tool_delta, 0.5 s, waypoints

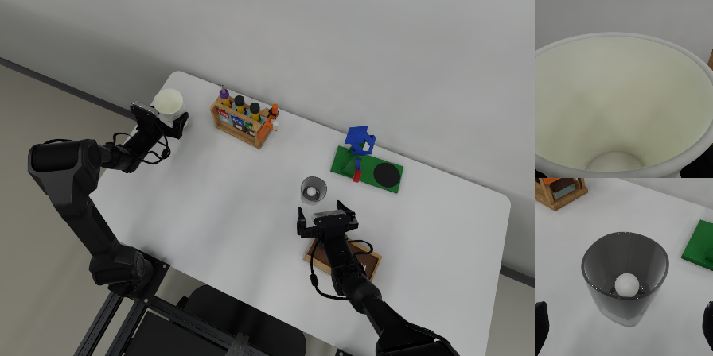R 143 777 194, -14 52 84, 99 0 17, 100. L -287 776 498, 41 29 87, 90 1 -43, 73. Camera 869, 0 94 34, 100 0 0

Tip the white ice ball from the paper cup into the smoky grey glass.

R500500500500500500500 L496495501501499498497
